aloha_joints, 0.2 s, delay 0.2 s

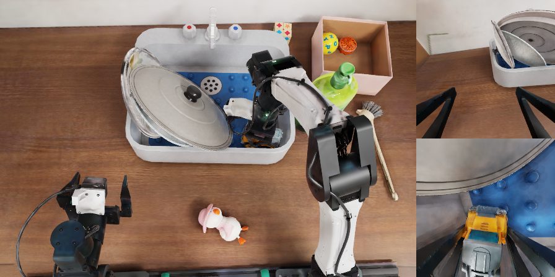R joints 16 125 97 -69 -8 -59, 367 -126 47, -17 11 -98, 94 -28 -19, 62. L joints 0 0 6 -22 2 7, 227 241 150, 96 -3 -29, -6 -99 -11, 99. Camera 31 16 894, 36 -2 -93, -3 -100 1
[-0.003, 0.004, 0.101, -0.390, 0.031, 0.120, 0.99, 0.276, 2.187, 1.699, -1.212, -0.143, -1.023, 0.63]

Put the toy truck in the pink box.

[-0.003, 0.004, 0.101, -0.390, 0.031, 0.120, 0.99, 0.267, 2.221, 1.852, -1.335, -0.127, -1.028, 0.21]
